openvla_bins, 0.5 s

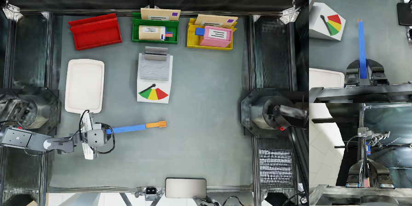R 164 382 678, -87 -49 2, 2 -7 -100, 9. L -161 105 635, 63 -1 78, 11 99 -7, 17. Camera 705, 2 -7 -100

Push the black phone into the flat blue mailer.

129 107 84 127 129 129 0 128 128 128 128 128 128 0
